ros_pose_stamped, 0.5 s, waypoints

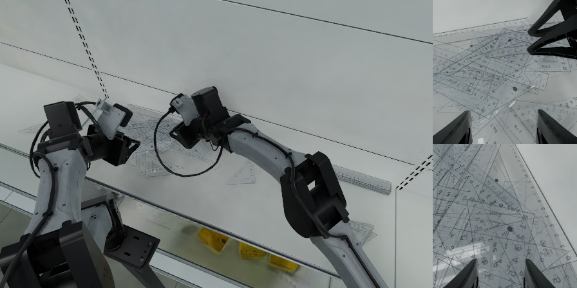R 335 301 33, 13 79 -60, 96 -25 -11, 36. L 213 373 106, 75 -11 -65, -14 -99 1, 50. Camera -122 -1 725, 54 21 -82, 37 -93 0
right_pose: {position: {x: 0.3350, y: 0.3012, z: 0.0333}, orientation: {x: -0.722, y: -0.530, z: -0.319, w: 0.311}}
right_gripper: {position: 0.0359}
left_pose: {position: {x: 0.2133, y: 0.3729, z: 0.1059}, orientation: {x: 0.907, y: -0.062, z: 0.416, w: 0.032}}
left_gripper: {position: 0.0497}

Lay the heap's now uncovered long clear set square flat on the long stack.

right_pose: {position: {x: 0.3127, y: 0.2507, z: 0.0997}, orientation: {x: -0.715, y: -0.529, z: -0.332, w: 0.314}}
right_gripper: {position: 0.0322}
left_pose: {position: {x: 0.2133, y: 0.3729, z: 0.1059}, orientation: {x: 0.906, y: -0.062, z: 0.416, w: 0.033}}
left_gripper: {position: 0.0508}
